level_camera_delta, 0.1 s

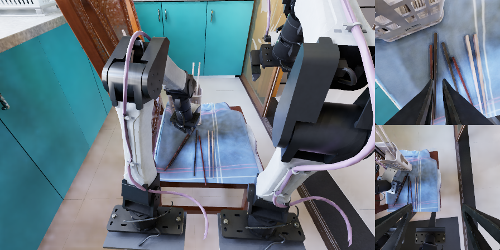R 227 233 504, 4 87 49, 100 -1 -6, 90. L -19 500 598, 9 97 21, 92 0 -39, 15. Camera 556, -3 62 79, 100 4 0

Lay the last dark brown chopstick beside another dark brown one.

R500500500 L500494508504504499501
